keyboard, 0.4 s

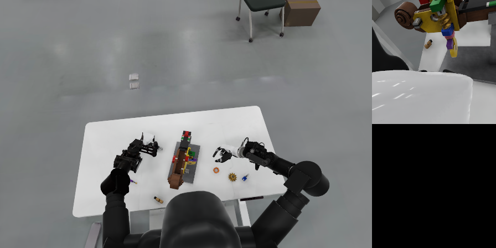R 127 1033 385, -82 45 -35, -18 37 91, 26, tips -57 133 184, -66 177 196, -55 135 143, -77 133 138, -98 136 136. L -239 1207 550, 8 100 -3, 42 0 91, 34, tips 26 131 193, 32 183 203, 30 137 150, 52 135 148, 72 138 148. Camera 1229, -2 87 50, 100 2 0

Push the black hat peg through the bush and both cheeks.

R> z4 L> f3 w1 x34 thumb -2 6 -3 index -2 -9 -2
